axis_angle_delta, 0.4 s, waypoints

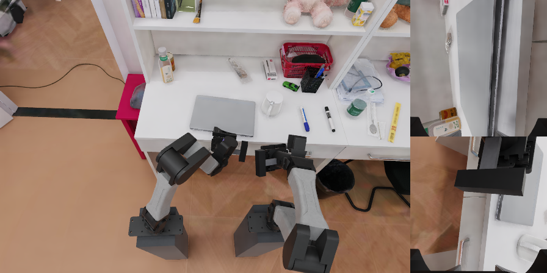R 251 -244 101, 57 31 -76, 79 4 61, 46. L 386 -17 50, 89 -18 -41, -40 7 -91, 46. Camera -170 47 959, 51 -2 -86, -3 -100 0

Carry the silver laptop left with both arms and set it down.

right position: -1.0 0.3 -1.7; rotation: 0.34 0.94 -0.09 3.3; gripper: 4.6
left position: 0.4 -0.5 -1.3; rotation: 0.76 0.64 -0.12 1.4; gripper: 4.6
